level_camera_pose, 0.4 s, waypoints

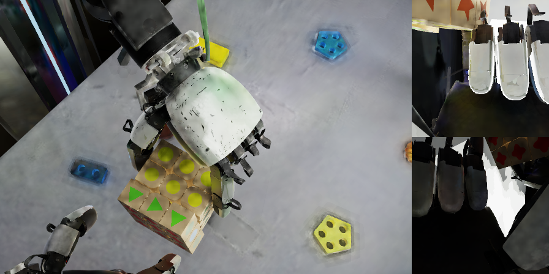R -92 595 120, 46 20 87, -88 -6 48, 89, tips 39 130 71, 42 11 80, 26 76 7, 41 75 -8, 54 72 -21. L -25 576 191, -40 57 -71, 87 -1 -50, 89, tips 40 -128 71, 40 -12 76, 25 -71 7, 30 -78 -18, 51 -69 -22. Camera 705, 0 92 40, 100 0 0
R477649280546520587412494548089t500500500i500500500m500500500r500500500l500500500 L494644298460557429587499450089t500500500i500500500m500500500r500500500l500500500

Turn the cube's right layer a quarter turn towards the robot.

R476637273536533587411484543094t500499500i500501500 L494650294479558421596500474065
